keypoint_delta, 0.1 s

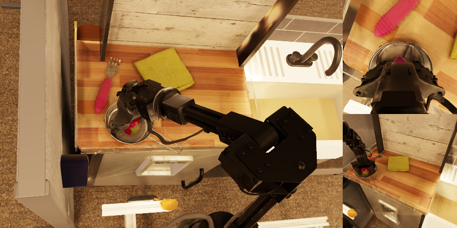R 96 686 254, -1 100 2, 81 0 59, 44. Camera 704, 24 90 37, 96 -26 0

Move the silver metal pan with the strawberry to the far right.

R500485501504500502497500497
